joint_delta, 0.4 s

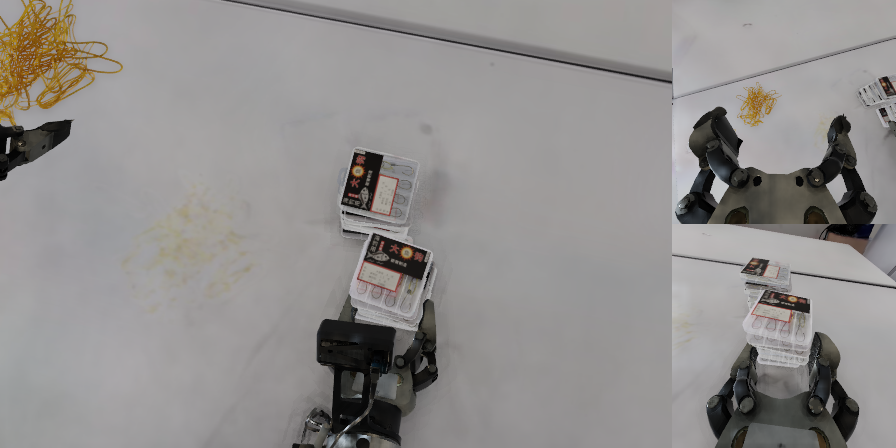R joints -90 -80 37 -85 -80 52 -6, 375 -32 40, 97 0 -22, 3 -99 13, 74. L joints 87 -75 -111 -118 58 -26 -64, 463 335 224, 79 -23 -56, -29 -96 -1, 120. Camera 191 -9 1031, 25 5 -97, 18 -98 0

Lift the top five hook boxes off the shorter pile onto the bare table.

R466535544457491461500486
